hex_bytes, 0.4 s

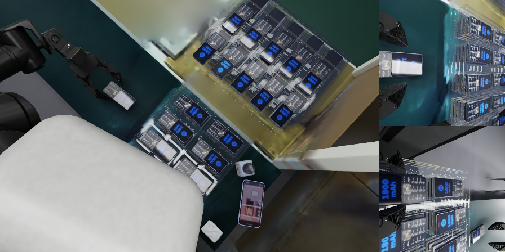R -105 828 -160, -59 63 51, 65 0 76, 55. L -275 830 276, 55 71 -44, -62 0 -78, 64. Camera 891, 0 99 17, 100 0 0

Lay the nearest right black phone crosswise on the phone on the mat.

8DB7FF7477FD8158039048008008008008008004D5
